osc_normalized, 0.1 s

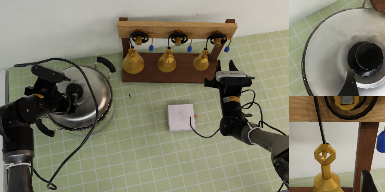R 457 -247 159, 97 -17 -18, -17 -99 2, 32. L 401 254 241, 49 -27 -83, -50 -87 -1, 58. Camera 95 74 987, 33 -5 -94, -15 -99 0

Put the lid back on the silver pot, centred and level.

done
